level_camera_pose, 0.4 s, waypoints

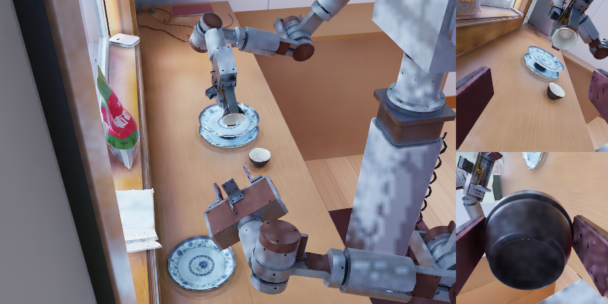R 10 689 1028, 19 45 -87, -8 89 44, 59. L 10 703 795, -20 14 97, 85 -46 24, 69. Camera 867, 0 62 79, 100 0 0
R503672507519545413492589544059 L502676449480514597585454524069

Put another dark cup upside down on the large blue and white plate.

R501678525512581443485558580040 L497687426479540589547424545048
